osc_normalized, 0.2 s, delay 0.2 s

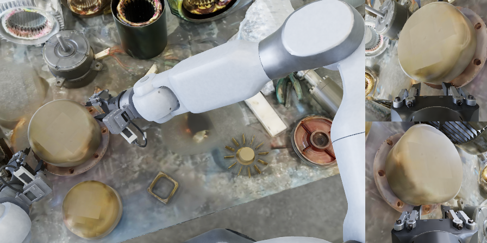R 570 133 92, 45 53 -72, 72 26 64, 41. L 507 307 92, 68 -11 -72, -72 -27 -64, 44. Camera 132 51 1000, 33 -14 -94, -38 -92 0

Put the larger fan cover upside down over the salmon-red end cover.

[0.034, -0.082, 0.033, -0.004, 0.003, 0.011, 0.08, -0.021, 0.065, 0.033, -0.005, -0.004, -0.007, 0.02]
